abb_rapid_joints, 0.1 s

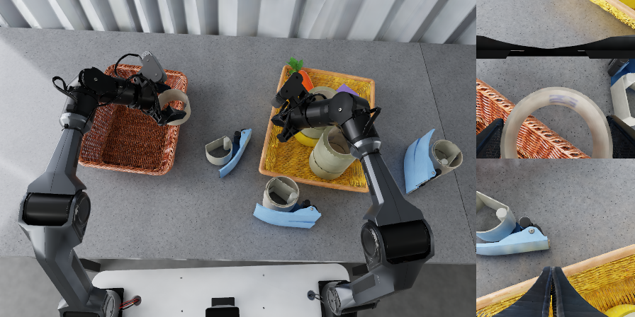R joints 7 102 -89 31 60 -57, 415 -144 149, 34 51 -79, 81 -59 -3, 0. L joints -5 119 -107 -44 66 67, 476 119 145, 32 -64 -70, -88 -47 3, 82. Camera -2 -1 868, 40 -5 -92, -4 -100 4
T_ROB_R: MoveAbsJ [7.2,101.7,-88.8,30.6,60.2,-57.2], vmax, fine, tool0;
T_ROB_R: g_MoveTo 0.0;
T_ROB_L: MoveAbsJ [-4.8,119.0,-107.4,-43.7,66.3,67.0], vmax, fine, tool0;
T_ROB_L: g_MoveTo 82.4;

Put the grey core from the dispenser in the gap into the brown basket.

T_ROB_R: MoveAbsJ [1.5,97.0,-91.1,30.4,62.5,-54.6], vmax, fine, tool0;
T_ROB_L: MoveAbsJ [-1.4,121.3,-112.1,-42.4,64.4,64.2], vmax, fine, tool0;
T_ROB_L: g_MoveTo 71.9;
